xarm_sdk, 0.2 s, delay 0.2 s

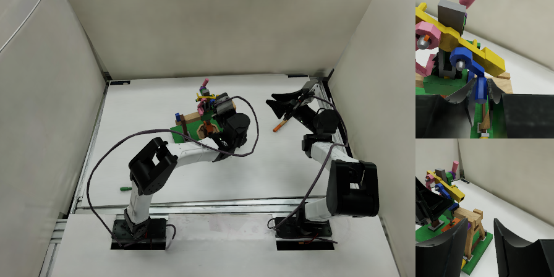R 378 -193 305, 63 74 24, 76 -65 0, 33. L 403 -13 238, 95 32 -2, 31 -90 30, 14. Camera -191 23 964, 53 2 -85, -1 -100 -3
right.set_servo_cartesian([378.3, -192.9, 305.1, -0.7, -76.1, -129.5])
right.set_gripper_position(316)
left.set_servo_cartesian([403.1, -12.6, 237.8, 93.2, -72.5, 105.6])
left.set_gripper_position(134)

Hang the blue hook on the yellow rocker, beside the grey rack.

right.set_servo_cartesian([378.3, -192.9, 305.2, -0.7, -76.1, -129.5])
right.set_gripper_position(318)
left.set_servo_cartesian([410.6, -8.5, 239.7, 95.0, -71.8, 103.5])
left.set_gripper_position(0)
